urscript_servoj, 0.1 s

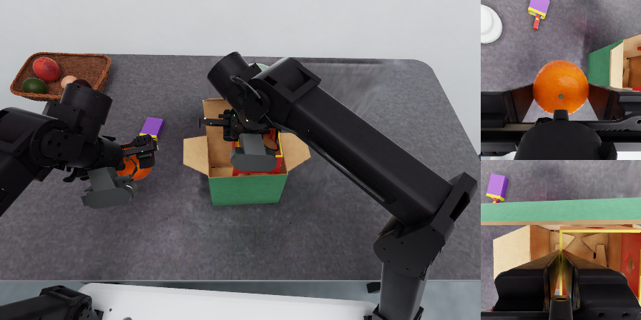R joints 44 114 120 -70 11 -140, 354 5 229, 41 18 -90, 9 -98 -15, 3. L joints -15 72 69 -60 2 154, 286 219 210, 40 -16 -90, 12 -97 23, 73. Camera -18 5 717, 53 -1 -85, 2 -100 3
servoj([0.7758, 1.9929, 2.0864, -1.2216, 0.1929, -2.4444]) # right
rq_move(246) # right
servoj([-0.2596, 1.2493, 1.2020, -1.0468, 0.0383, 2.6798]) # left
rq_move(42) # left

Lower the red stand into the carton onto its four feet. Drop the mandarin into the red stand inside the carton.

servoj([0.7708, 2.0022, 1.9944, -1.1499, 0.1974, -2.4514]) # right
rq_move(255) # right
rq_move(62) # left
